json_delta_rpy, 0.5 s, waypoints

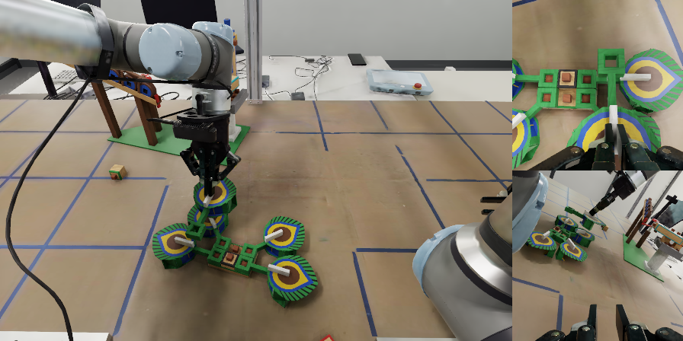R 295 -458 178, 30 91 -30, 87 -12 48, 20. L 370 79 139, -38 7 -92, 27 96 -3, 7. Camera -67 -31 587, 74 2 -67, 2 -100 -1

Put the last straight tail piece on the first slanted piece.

{"right": {"position": {"x": -0.1, "y": -0.4, "z": 0.1}, "rotation": {"roll": 0.1, "pitch": -0.1, "yaw": -0.2}}, "left": {"position": {"x": 9.8, "y": -72.8, "z": -32.9}, "rotation": {"roll": 2.5, "pitch": 0.9, "yaw": -1.1}, "grip": 0.00}}
